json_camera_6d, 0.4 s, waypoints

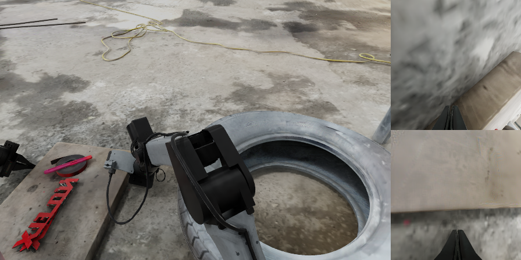R -174 137 839, -39 39 84, 11 -88 46, 2. L -515 114 884, 52 38 77, 32 -92 24, 3. Camera 630, 0 -81 -59
{"right": {"position": [-0.174, 0.137, 0.839], "rotation": [-0.915, -0.273, -0.297, 0.112, -0.879, 0.463], "gripper": 0.002}, "left": {"position": [-0.515, 0.114, 0.884], "rotation": [-0.795, -0.119, 0.595, 0.320, -0.916, 0.244], "gripper": 0.003}}

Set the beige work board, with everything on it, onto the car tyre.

{"right": {"position": [-0.176, 0.161, 0.846], "rotation": [-0.920, -0.268, -0.286, 0.104, -0.870, 0.482], "gripper": 0.001}, "left": {"position": [-0.508, 0.128, 0.889], "rotation": [-0.793, -0.105, 0.600, 0.320, -0.910, 0.263], "gripper": 0.002}}
